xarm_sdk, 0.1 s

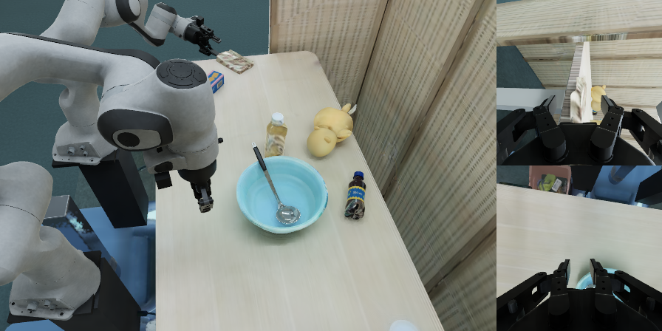R 372 -223 307, 0 0 -100, -20 98 0, 30. L 448 773 18, 78 -61 -17, 12 -12 99, 65. Camera 418 -664 962, 7 62 -78, 99 -12 0
right.set_servo_cartesian([371.9, -222.7, 306.9, 179.9, -0.1, -168.4])
right.set_gripper_position(300)
left.set_servo_cartesian([448.4, 773.4, 18.4, 99.7, -1.4, 51.7])
left.set_gripper_position(645)

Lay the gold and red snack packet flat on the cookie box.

right.set_servo_cartesian([371.9, -222.7, 306.9, 179.9, -0.2, -168.4])
left.set_servo_cartesian([452.3, 774.9, 24.1, 98.9, 0.1, 51.6])
left.set_gripper_position(649)
